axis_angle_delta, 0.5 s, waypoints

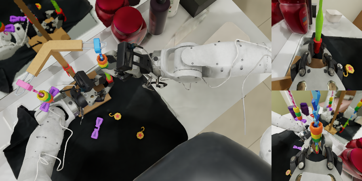R 460 -80 239, 63 74 -22, 76 -65 0, 29. L 460 -72 57, 2 -99 -17, -100 -3 5, 21. Camera 211 -7 980, 17 -13 -98, -61 -79 0

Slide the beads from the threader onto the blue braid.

right position: 0.0 0.0 0.0; rotation: -0.46 0.39 -0.80 0.1; gripper: 0.0
left position: 0.1 1.1 1.2; rotation: -0.99 -0.10 0.08 0.9; gripper: 0.0
